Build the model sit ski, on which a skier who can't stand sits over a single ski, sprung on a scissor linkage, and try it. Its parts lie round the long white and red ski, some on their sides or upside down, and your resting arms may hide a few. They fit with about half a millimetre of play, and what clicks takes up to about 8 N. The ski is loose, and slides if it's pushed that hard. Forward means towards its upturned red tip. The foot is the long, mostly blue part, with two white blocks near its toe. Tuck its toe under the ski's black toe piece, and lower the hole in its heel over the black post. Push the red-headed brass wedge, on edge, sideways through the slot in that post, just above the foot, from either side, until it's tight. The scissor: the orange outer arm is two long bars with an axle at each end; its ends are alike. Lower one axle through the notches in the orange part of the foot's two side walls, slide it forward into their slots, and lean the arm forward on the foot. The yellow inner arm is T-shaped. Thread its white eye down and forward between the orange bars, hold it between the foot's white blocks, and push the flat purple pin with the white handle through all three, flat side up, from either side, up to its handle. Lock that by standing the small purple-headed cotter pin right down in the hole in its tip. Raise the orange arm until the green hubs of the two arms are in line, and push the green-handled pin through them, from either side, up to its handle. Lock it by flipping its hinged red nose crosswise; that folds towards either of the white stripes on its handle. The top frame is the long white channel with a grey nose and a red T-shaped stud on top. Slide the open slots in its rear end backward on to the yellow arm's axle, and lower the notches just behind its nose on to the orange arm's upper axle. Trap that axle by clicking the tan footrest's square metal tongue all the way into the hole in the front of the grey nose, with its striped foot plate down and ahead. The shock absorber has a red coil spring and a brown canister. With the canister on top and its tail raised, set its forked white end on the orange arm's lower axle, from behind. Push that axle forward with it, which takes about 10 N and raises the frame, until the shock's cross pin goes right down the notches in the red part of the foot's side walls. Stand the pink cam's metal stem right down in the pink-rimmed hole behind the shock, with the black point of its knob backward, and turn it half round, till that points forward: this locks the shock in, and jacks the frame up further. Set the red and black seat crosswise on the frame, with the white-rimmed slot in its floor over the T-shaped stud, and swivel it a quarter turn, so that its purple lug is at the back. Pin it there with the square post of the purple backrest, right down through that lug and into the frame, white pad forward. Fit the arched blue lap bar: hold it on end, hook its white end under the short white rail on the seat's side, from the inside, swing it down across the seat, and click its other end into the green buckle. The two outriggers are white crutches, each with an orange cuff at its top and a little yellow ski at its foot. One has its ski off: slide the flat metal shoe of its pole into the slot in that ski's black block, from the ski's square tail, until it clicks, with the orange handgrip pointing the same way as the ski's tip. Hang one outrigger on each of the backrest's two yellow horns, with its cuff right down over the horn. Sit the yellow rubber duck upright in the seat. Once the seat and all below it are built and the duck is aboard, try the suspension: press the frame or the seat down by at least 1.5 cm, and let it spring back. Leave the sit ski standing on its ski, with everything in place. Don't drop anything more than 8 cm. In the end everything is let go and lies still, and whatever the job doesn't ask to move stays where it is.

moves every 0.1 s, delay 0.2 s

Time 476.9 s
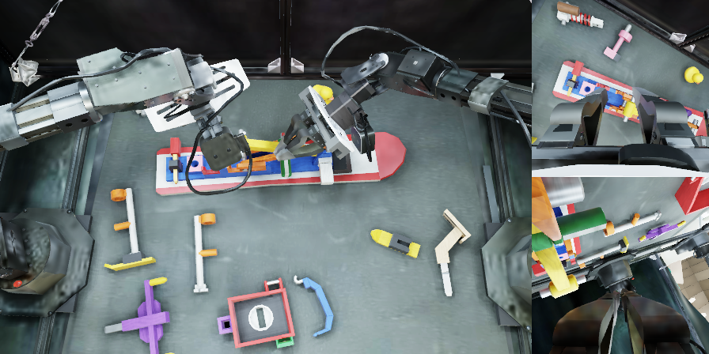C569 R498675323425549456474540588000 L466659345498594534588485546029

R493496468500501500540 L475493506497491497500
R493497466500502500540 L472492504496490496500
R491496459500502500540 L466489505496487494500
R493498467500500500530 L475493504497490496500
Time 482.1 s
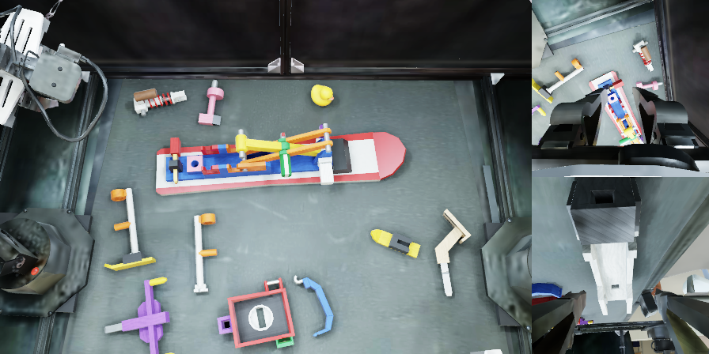C569 R558695228437577491493506600061 L416643340513597521530476592029

R502513506505498499500 L501502501
R501512505504499499500 L501502501
R499514505504500499500 L501502501
R497514505504499500500 L501502501
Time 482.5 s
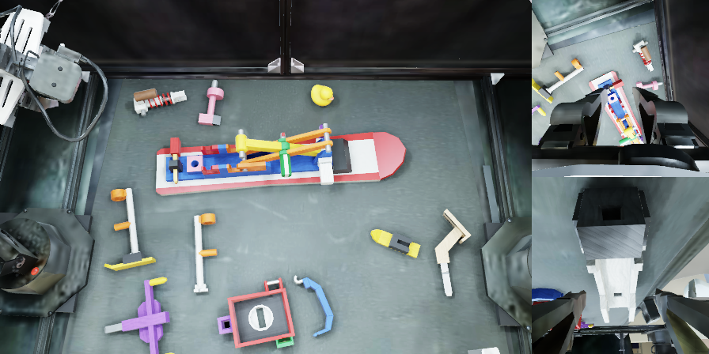C569 R559698228438578491492504600061 L416643340513597521530476592029

R496514505504499500500
R498511506504500499500
R499509506503500499500
R500508506503500499500
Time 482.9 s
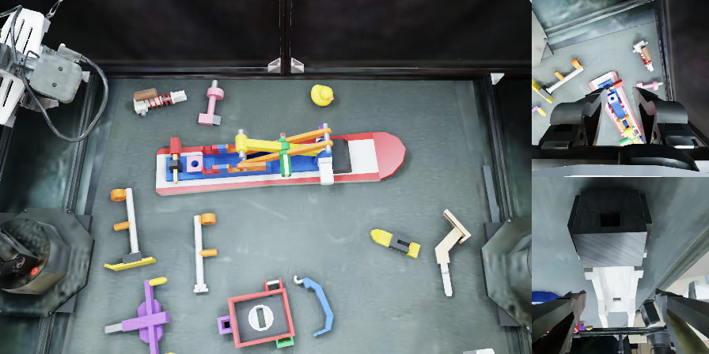C569 R558700228438578492491504600061 L416643340513597521530476592029

R500507505503499500500
R501507506504500500500
R501507507504500500500
R501507506503500500500
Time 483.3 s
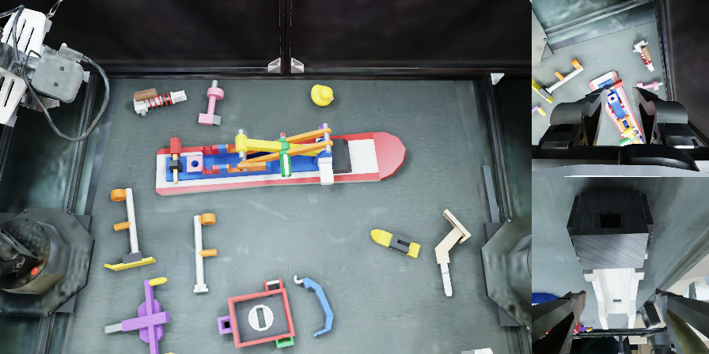C569 R557700228438578491491504600061 L416643340513597521531476592029

R501506505503500499500
R502507506503500499500
R501506505503499499500
R501506505504499500500
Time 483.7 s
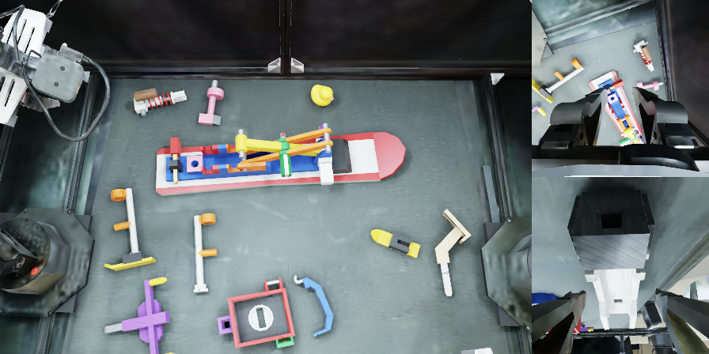C569 R557700228438578492492504600061 L416644340513597521531476592029

R501506506504500500500
R501506506503500500500
R501506505503499500500
R501507505503499499500
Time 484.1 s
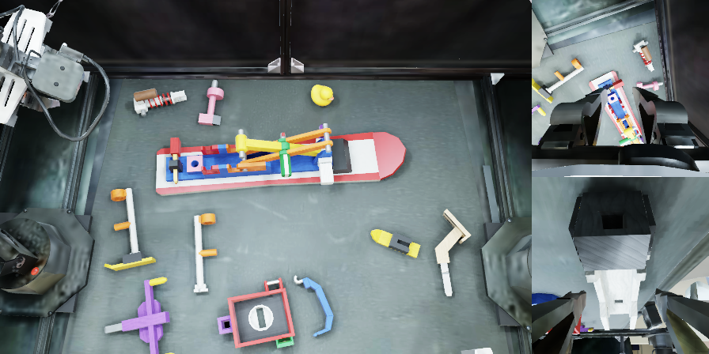C569 R557700228438578492492504600061 L416644340513597521530476592029

R502507506503499499500
R502507505503500500500
R501506506504500500500
R501506506504499500500
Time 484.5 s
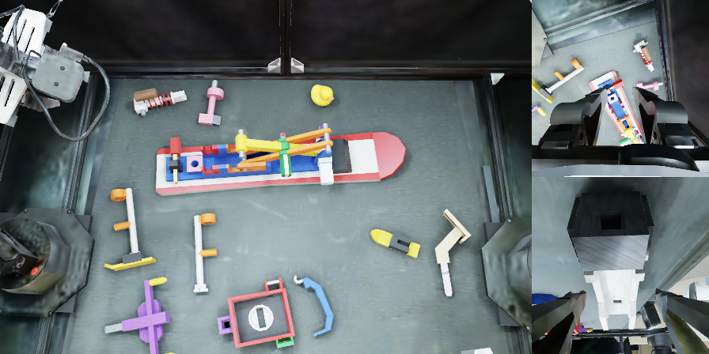C569 R557700228438578491492504600061 L416644340513597521530476592029

R501507505504499499500
R501506505504499500500
R501506505503500500500
R501506505503499500500
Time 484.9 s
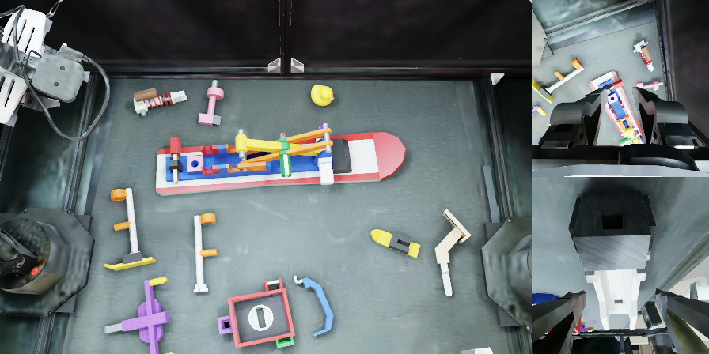C569 R557701228438578492492504600061 L416644340513597521530476592029

R496513505503499499500
R492519504504499499500
R490521505504500499500
R492518504503500500500
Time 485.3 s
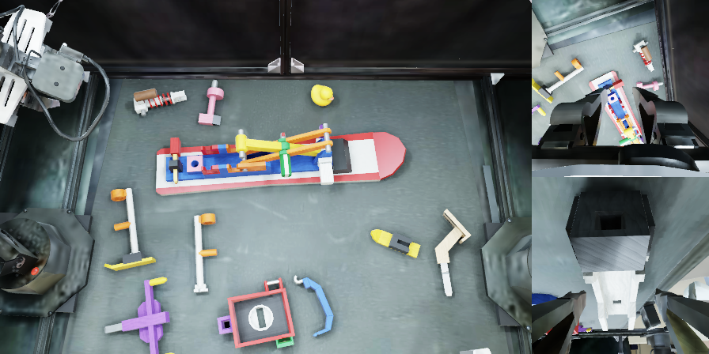C569 R556702228438578492491504600061 L416644340513597521530476592029

R493515503
R494513502
R494512502
R495511503
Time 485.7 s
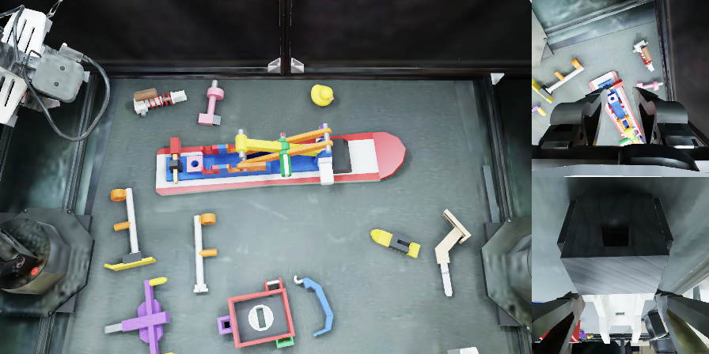C569 R554707228438578493492503600061 L416644340513597521530476592029

R494510502
R494510501
R496509502
R498506503
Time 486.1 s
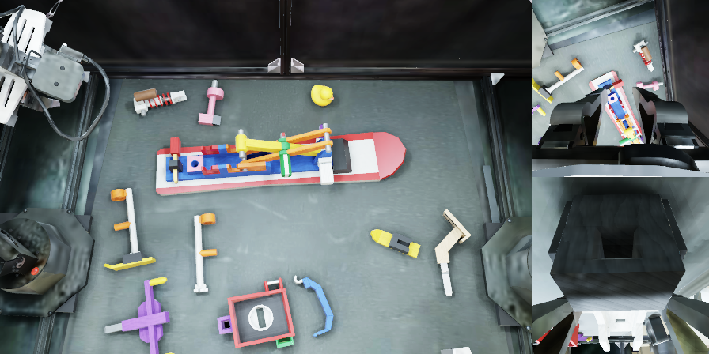C569 R552709228438578493492503600061 L416644340513597521530476592029

R499504503
R499504502
R499504502
R499504503
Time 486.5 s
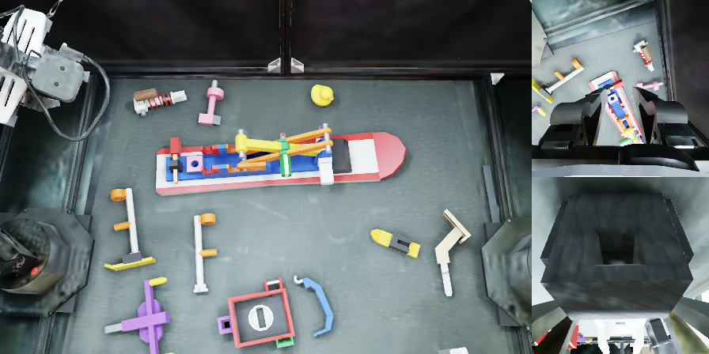C569 R551710228438578493491502600061 L416644340513597521530476592029

R499504503
R499504503
R500504502
R500504503
R500504503
R500504503
R500504503
R499504502
R500504502
R500504502
R500504503
R500504503
R500504503
R500504503
R500504503
R500504502
R500504503
R500504503
R500504503
R500504502
R500504503
R500504503
R500504503
R499504503
R500504503
R500503502
R500503502
R499503502501500500460
R500504503502500499460
R500503503502500500460
R500503502501500500460
R500503502501499500460
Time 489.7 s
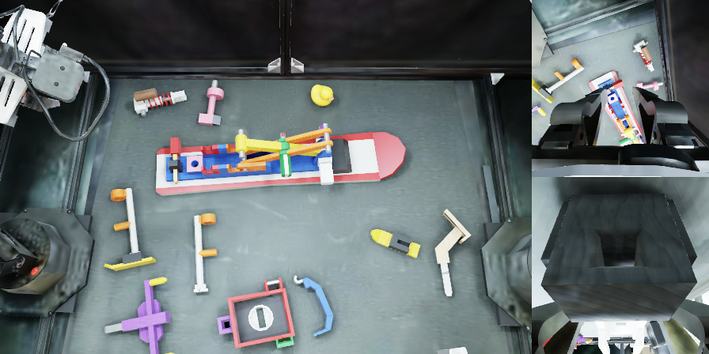C569 R551710228438578493492502600051 L416644340513597521530476592029

R500503502
R500503503
R500504504
R501504503
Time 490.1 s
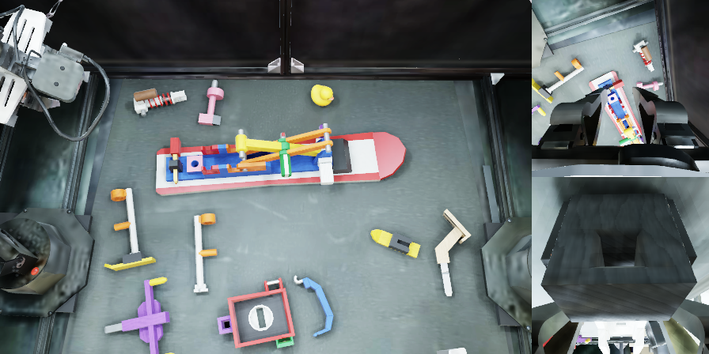C569 R551709228438578492491503600051 L416644340513597521530476592029

R501503503
R501503503
R501503503
R500503503
R501503503
R501503503
R500503504
R500503503
R500503503
R500503504
R501503503
R499497503 L510504496495498497531
R498491503502501501490 L520509493490496495531
R496477503502501502490 L529512489485494493519
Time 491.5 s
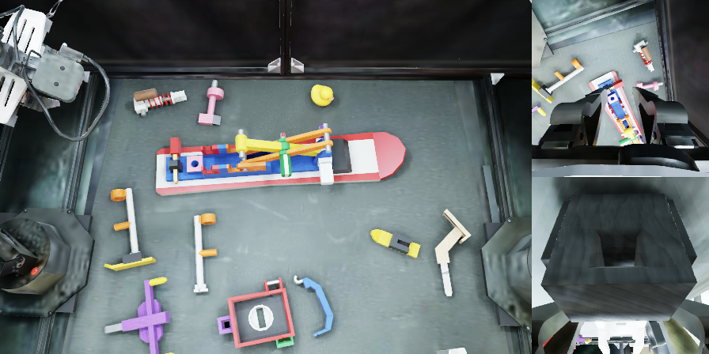C569 R551710228439579493491502600051 L417644340513597520529477593041

R494464502502501502490 L533512488483493492500
R495470502 L527507491487495494500
R487477511505504503490 L524505491488496495500
R478481519510505505490 L525504490488496495500
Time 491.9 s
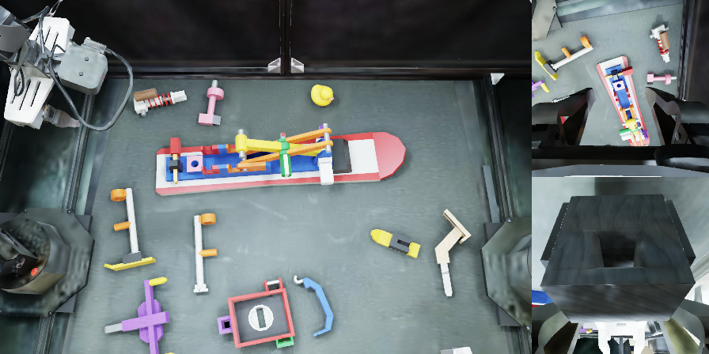C569 R550701229438578495491500600051 L425649336519598503520493598060

R472479524513506506490 L526504489487495495500
R469482527515506507490 L528505488486495495500
R468485528516506507490 L529504487485494495500
R473490524514505506490 L525503488487495496500
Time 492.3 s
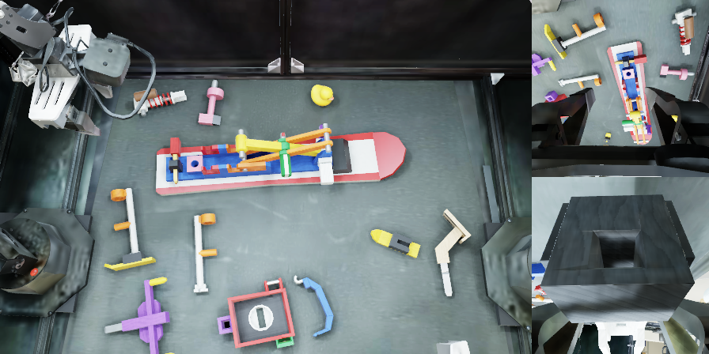C569 R543694236433574508497486599051 L433652333523597489512508599060

R473491525515505506490 L525501487487495496500
R472491528517505506490 L526501486485494496500
R475491525515504505490 L524500488487495497500
R475489527516505505490 L524500488487495497500
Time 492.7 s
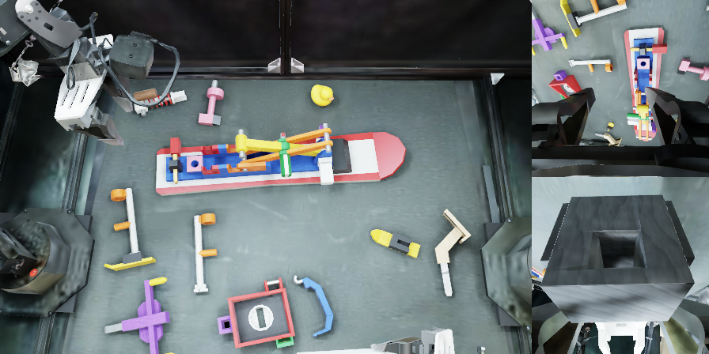C569 R533691245430567525506470595051 L441654329528593474504525597060

R474488528517506505490 L525500487486495497500
R477489525515505505490 L522499488487496498500
R477487527516505505490 L523498487486496498500
R476485529518505505490 L525498486485495498500
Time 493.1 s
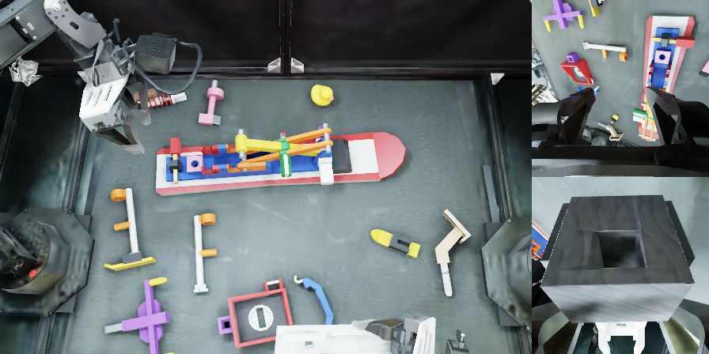C569 R526688255429558541514455588051 L448655325531587462497541591060

R479487526515505504490 L521496488488496498500
R480486527516506504490 L522497488486495499500
R479483529518507504490 L524496487484495499500
R482485525516505503490 L521495489487496499500
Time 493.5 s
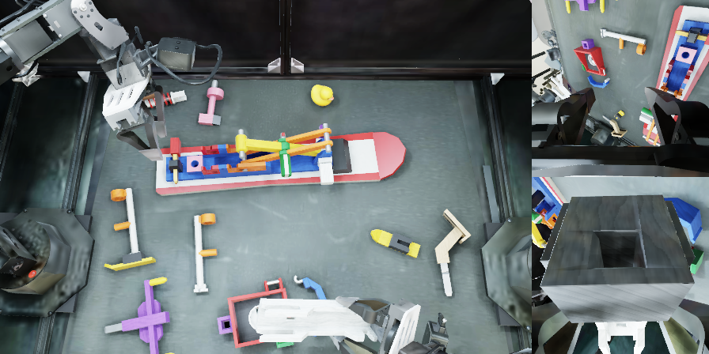C569 R519684264430547554522442578051 L455656321534580450490556582060

R483484527516506504490 L521495488487496500500
R482482529518507504490 L524494487484495500500
R485485525515506503490 L519494489487496499500
R486483527516506503490 L519494489486496500500
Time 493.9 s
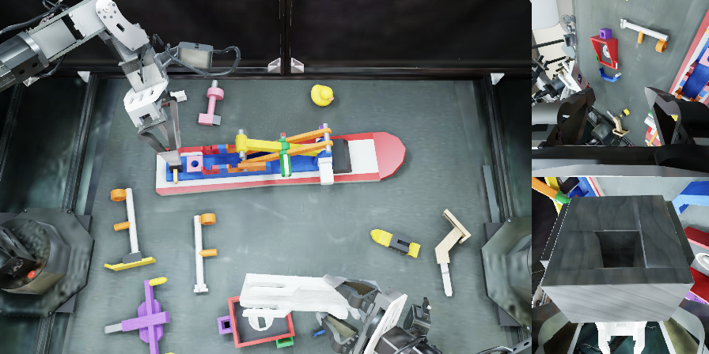C569 R513679274434533567530430564051 L462656317536570438482570569060

R484480528518507503490 L522493488484496501500
R488483522515506503490 L518493490488497500500
R489482525516507503490 L519492489488497500500
R488480527519508503490 L521492490484496501500
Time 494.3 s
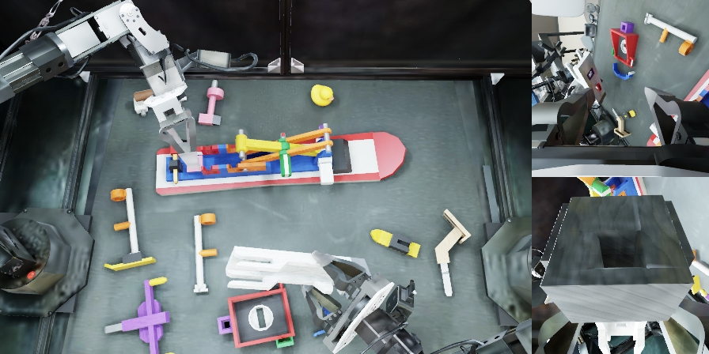C569 R509674283440519577538421549051 L468657314537560429475580554060

R487476532522510503490 L524492489481495502500
R489475536523511503490 L525492488480495503500
R491476531520510503490 L525491490480495503500
R492479527519509502490 L525491490480496503500
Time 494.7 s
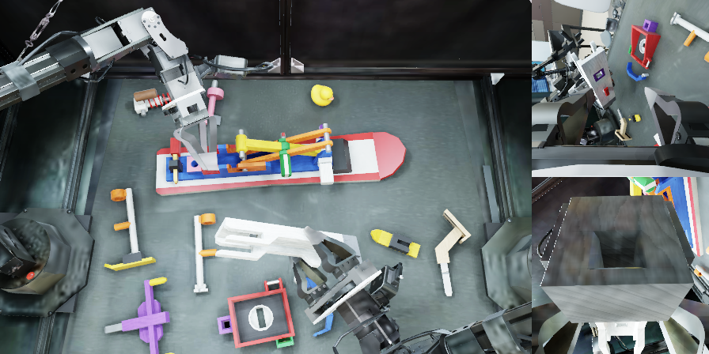C569 R505667294448500586544414527051 L475656312540546421466588534060

R495486515512506501490 L524491491480496503500
R497492505507502501490 L524491492480496504500
R498494499504500500490 L521491490483497503500
R498496498 L518492489488498501500
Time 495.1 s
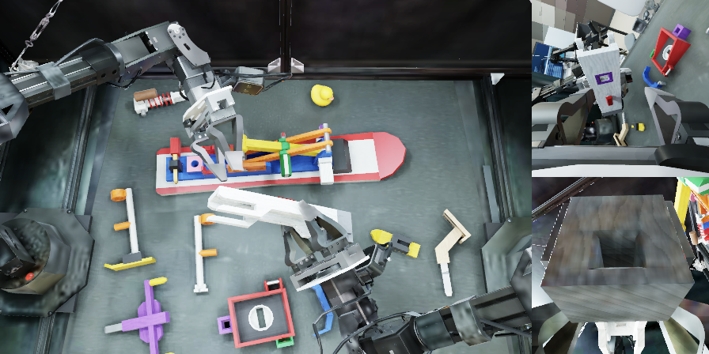C569 R504663301456487589547412511051 L483656309543529414456589508060

R499496499 L515492489491499500500
R499496498 L512493491493499499500
R499497498 L509492493496499498500
R499496498 L507492493498500498500
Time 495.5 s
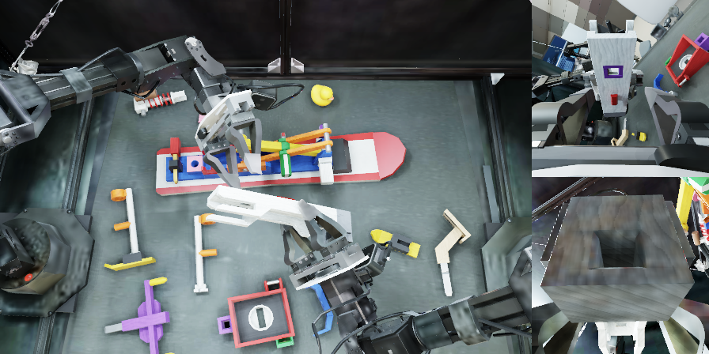C569 R504663301456487589547412510051 L488656306544519412452588495060

R499496499 L505493492
R499496499 L505494490
R499496498 L505494489
R499496498 L503493492
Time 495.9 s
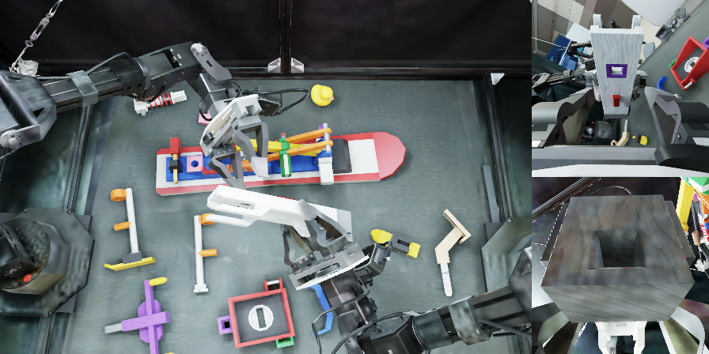C569 R504663301456487589547412510051 L490656305544518412451587493060

R499497498 L501493494
R499496498 L500493496
R499496499 L500492497
R498496498 L500493497
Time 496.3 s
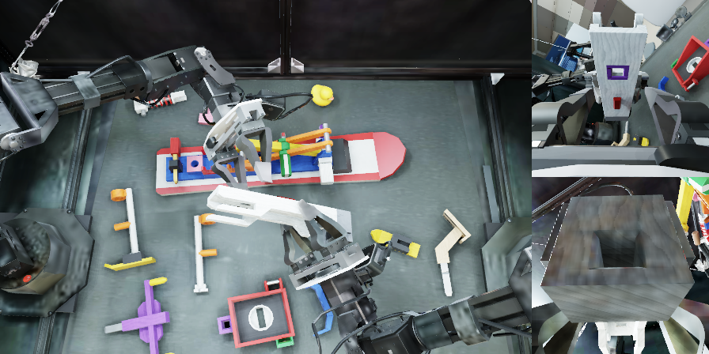C569 R504663301456487589547412510051 L491656304544518412452587494060

R499496498 L499493497
R499496498 L500493497
R499496498 L500493497
R499496498 L500493497
R499496498 L500494497
R499497498 L500493497
L499493497
L499494497
L499494497
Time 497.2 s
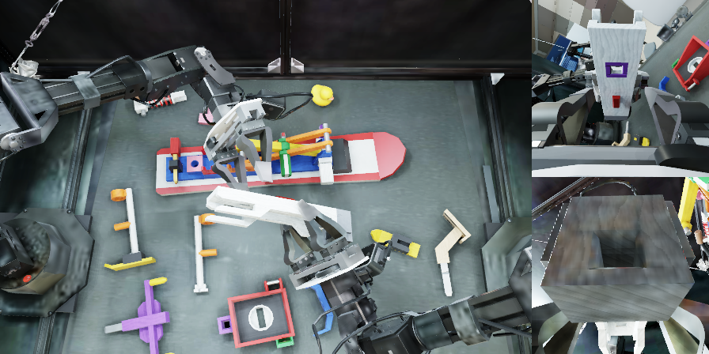C569 R504662301456485588547412508051 L491656304544517412452587493060

L499495497
L499495497
L499494497
L499494497
L499494497
L499494497
L499494497
L499495497
L499495497
L499495498
L499495497
L499495497
L499495498
L499495497
L499495497
L499495497
L499495498
L499495498
L499495497
L499495498
L499495498
L499495498
L499495498
L499495498
L499496498
L499496498
L499496498
L498496499
L498496499
L499497499
L499497499
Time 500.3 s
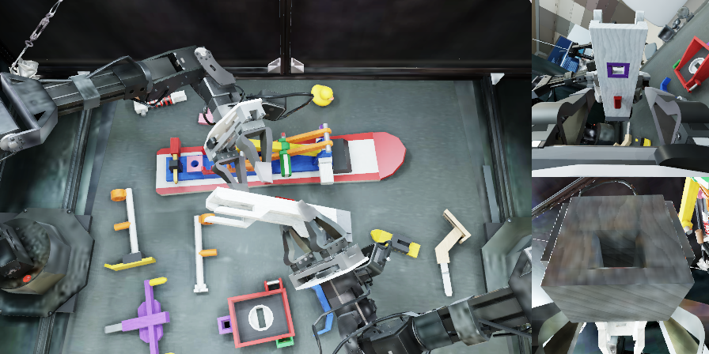C569 R504662300456485588547412508051 L491655303544517412453588493060

L499498499
L499498499
L499498499
L502499493
L505500488
L506500485501499499500
L504500490
L503499493
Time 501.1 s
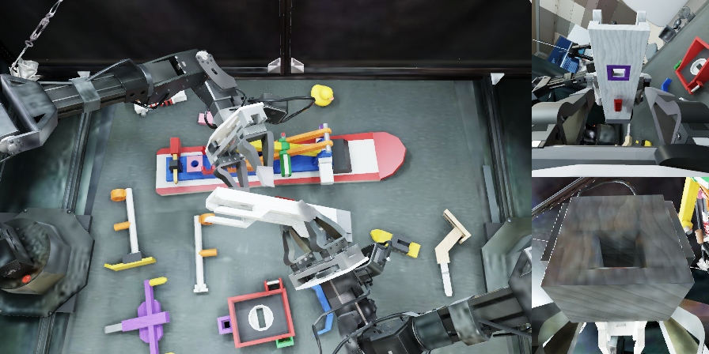C569 R504662300456485588547412508051 L493656300544517412453588493060

L503499494
L503500493
L503501491
L503500492
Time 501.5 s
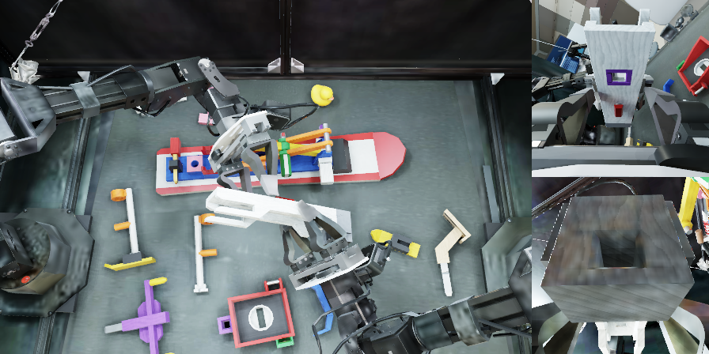C569 R504662300456485588547412508051 L494656298545517412453588493060

L503499492
L502499495
L501499498
hold
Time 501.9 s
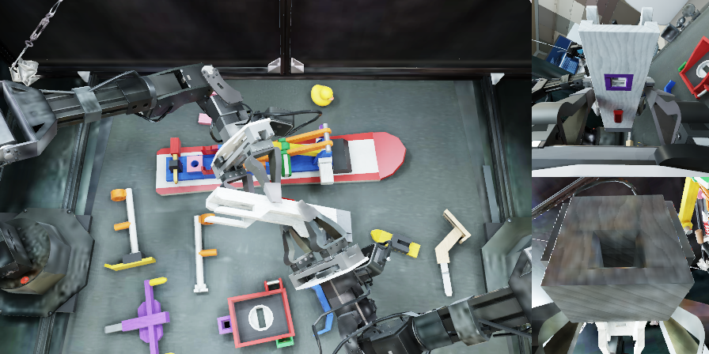C569 R504662300456485588547412508051 L495656295545517412453588493060

hold
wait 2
L499499500500500500460
L499500500500500500460
L499500500500500500460
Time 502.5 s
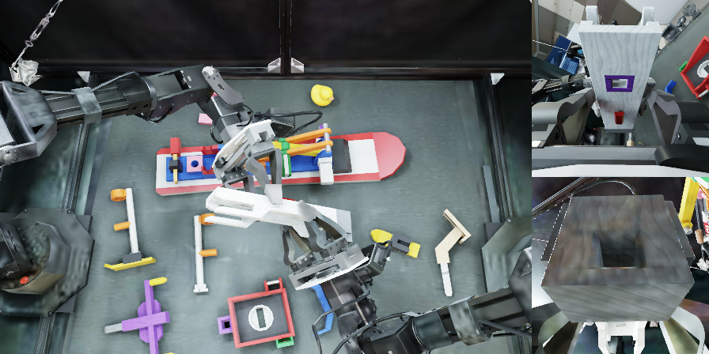C569 R504662300456485588547412508051 L495656295545517412454588493050

L499500500500500500460
L500500500500500500460
hold
hold
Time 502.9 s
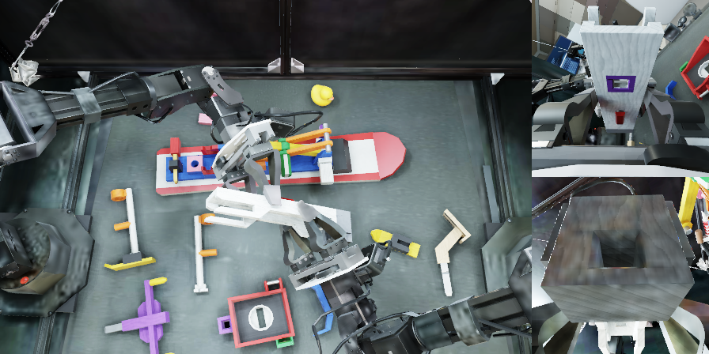C569 R504662300456485588547412508051 L495656295545517412454588493051

hold
hold
R500500501500500501514
R500500500500500501512
R500500500500500500510
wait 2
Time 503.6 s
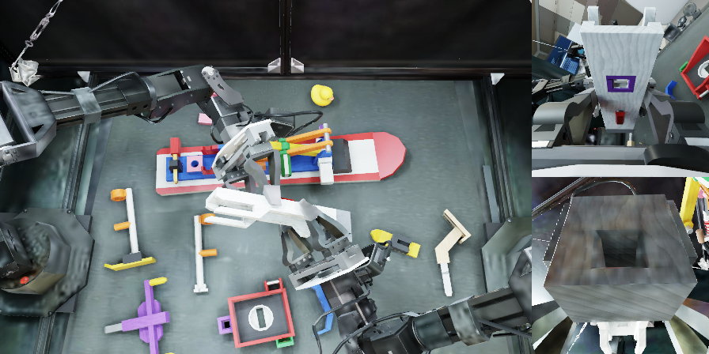C569 R504662300456484588547412508060 L495656295545517412454588493051

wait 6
R505503490
R510504479
R511494469
R509482467
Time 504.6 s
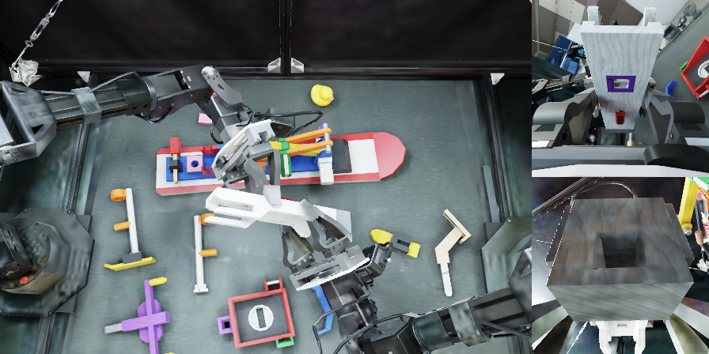C569 R505662298456485589547412508061 L495656295545517412454588493051

R506479475
R503468486
R500462493
R498455496
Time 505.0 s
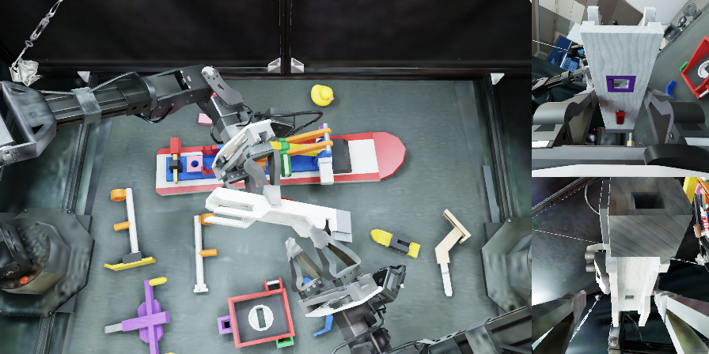C569 R507657289455485588545411508061 L495656295545517412454588493051

R498467496
R497466497498498503500
R496462499499497503500
R495454500499497503500
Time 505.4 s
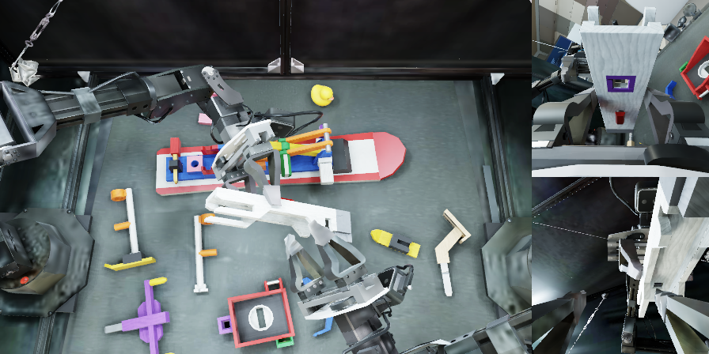C569 R506645289456486589545411508061 L495656295545517412454588493051

R496465501499498502500
R491466504499496503500 L500503501502500500490
R486464509499493504500 L501505501504500500490
R483459513499492505500 L502506501506500499490
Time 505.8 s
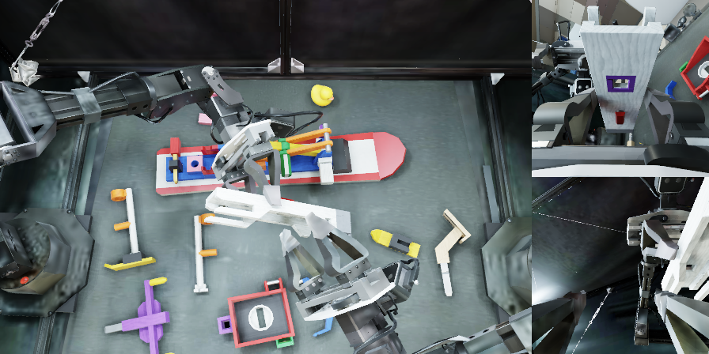C569 R504634288453486587546412511061 L495656295545517412453588494051

R487468510499494504500 L502503500505500499490
R486469510500493504500 L502505503508500498490
R483465510501490504500 L503509504512500498490
R480460512501488505500 L504511506515500497490
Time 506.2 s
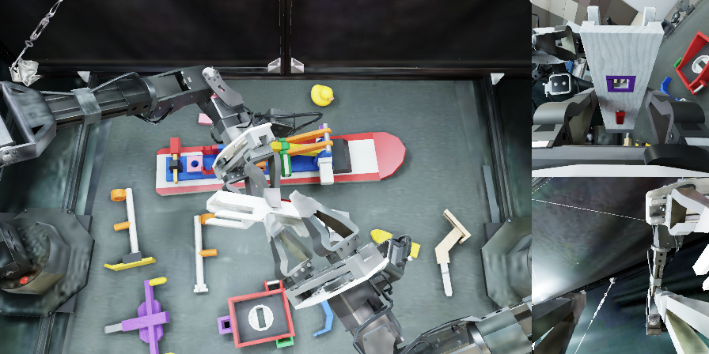C569 R499624291446486583547413516061 L495659295545523413453588499051

R486469510501492504500 L505506505512500497490
R486469510502491504500 L506505506512500497490
R483465510503488503500 L506506508514500497490
R481459513504486504500 L506507510516500496490
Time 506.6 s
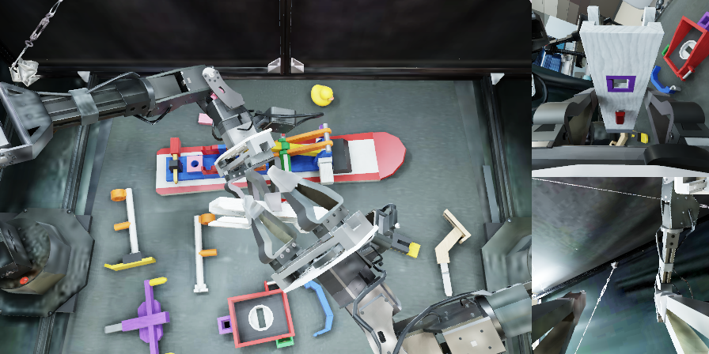C569 R493614294437483576548415521061 L496664296545534417455588512051

R488470510503491503500 L505503507511500497490
R489469510504490502500 L506503509512500496490
R486464509506486502500 L506506512516501495490
R487464511506487502500 L506506512516501495490
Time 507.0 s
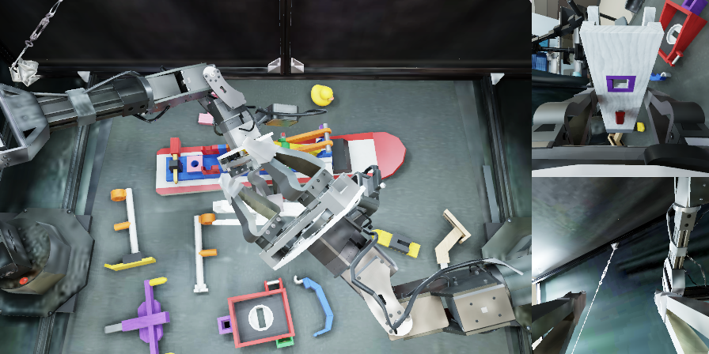C569 R487605297427480565546415525061 L496667298545544422457587524051

R489465514507486499500 L508505515518501495490
R489464512509483497500 L509506517520501495490
R492468514510482494500 L510506522523502494490
R495475516510483492500 L509504524524502493490
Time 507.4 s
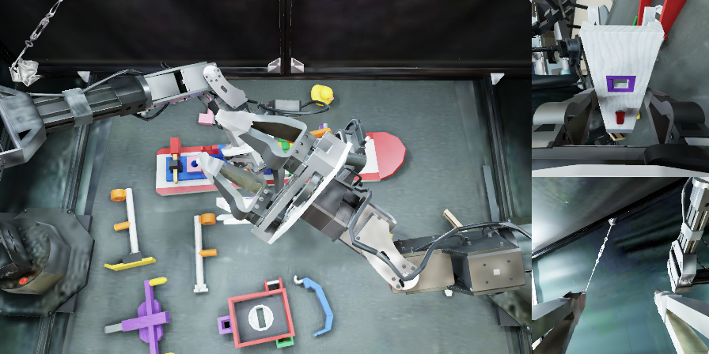C569 R481595301416477548539411525061 L498671302546557432461582542051

R501484516510485488500 L510501526524502492490
R506491517510486485500 L511499527525502493490
R512497520509489484500 L512496529525502493490
R515501520507492485500 L511495526523502493490
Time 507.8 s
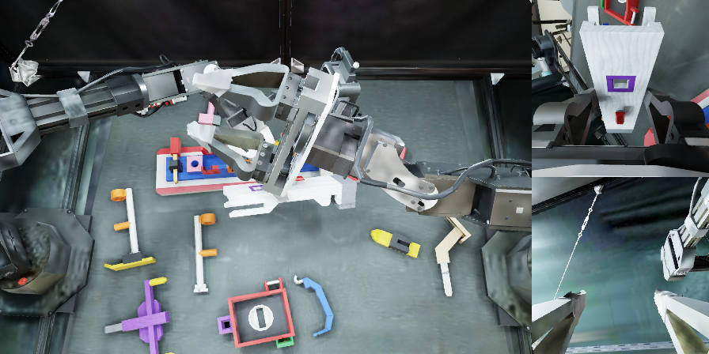C569 R480590306405486528520404521061 L500674310548570447468570564051

R512500515505494489500 L509493521517501494490
R512499511504496491500 L508492517513501495490
R510499509502498493500 L508491515511501495490
R510500509502499494500 L508491513510501495490
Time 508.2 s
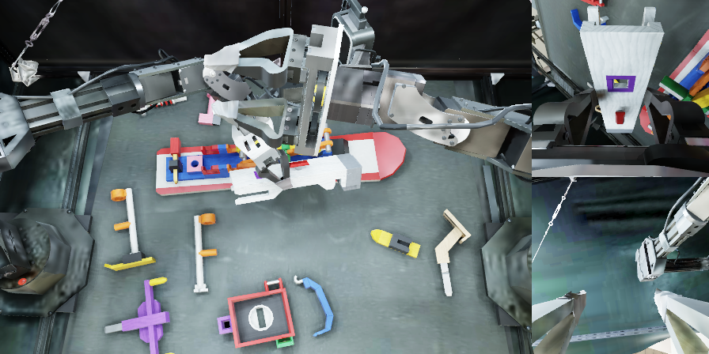C569 R484593312402501519502401515061 L501675316551577461473557578051

R509498508502500496500 L507491512508500496490
R508497508501500497500 L507491511507500496490
R508496508501500497500 L507491510507500496490
R508496507501500497500 L507491510507500496490
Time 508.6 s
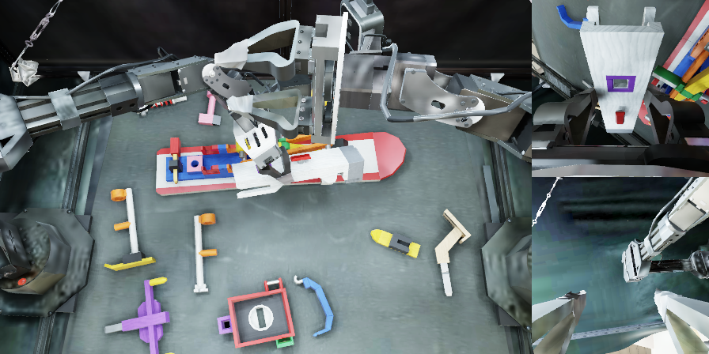C569 R486595314402508517494401513061 L502675319552578466476552582051

R508496507500500497500 L507490510507500496490
R505496506 L506491508506500497490
R503494504 L506491506504500497490
R502494503 L506491506503500497490
